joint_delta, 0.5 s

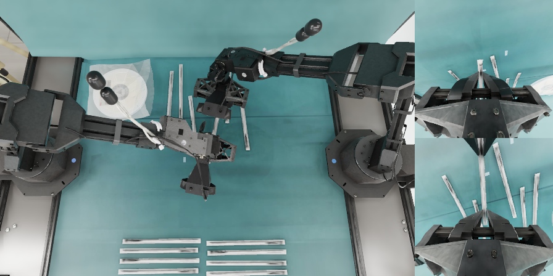R joints -27 28 0 12 64 -108, 167 -46 53, -19 5 -98, 24 97 0, 7. L joints -1 30 -3 13 60 94, 35 -20 54, 20 -5 -98, 20 98 -1, 7. Camera -156 -16 796, 29 1 -96, 1 -100 -1

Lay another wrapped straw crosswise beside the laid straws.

R563394678521395676498 L440487525500476593498
